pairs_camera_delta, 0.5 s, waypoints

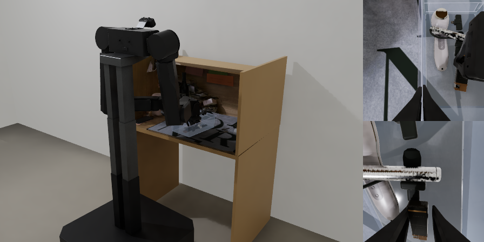R 64 46 2135, -2 88 47, 58 40 -71, 31. L -36 -13 2140, 43 59 69, 72 24 -65, 1. Base. Camera 795, 0 -94 -34

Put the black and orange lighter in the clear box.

R: position x=+1 y=-8 z=-10 rotation rx=-1.5 ry=-0.1 rz=+0.6 grip=+1 | L: position x=+0 y=+0 z=+0 rotation rx=+0.0 ry=+0.1 rz=+0.0 grip=-1 | base forward=+0 left=+0 turn_left=+0.0
